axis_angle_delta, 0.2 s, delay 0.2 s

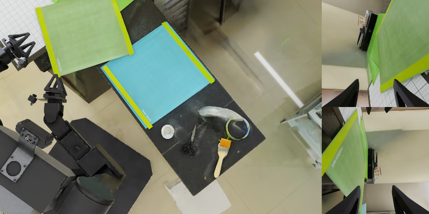R 269 224 89, 86 51 -1, 2 -2 100, 45. L 343 414 99, 95 -22 -20, -25 -25 -93, 49. Camera 210 -319 1288, 15 10 -98, 54 -84 0

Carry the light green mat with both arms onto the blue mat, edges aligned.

right position: 0.0 1.0 -4.1; rotation: -0.68 -0.68 0.29 1.3; gripper: 4.5
left position: -1.1 2.4 -0.4; rotation: 0.93 -0.13 -0.34 7.0; gripper: 4.3
